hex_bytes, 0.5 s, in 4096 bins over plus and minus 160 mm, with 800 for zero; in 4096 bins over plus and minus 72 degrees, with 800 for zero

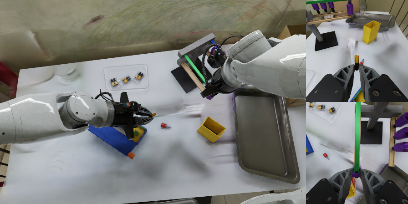R 204 684 292, -10 98 15, 84 0 54, 19. L 5 762 231, 76 63 14, 18 1 -98, 7. Camera 864, 2 94 35, 100 -2 0

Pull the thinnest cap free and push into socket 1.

9C17FA856800800800FFF8048007FE800800800FFF
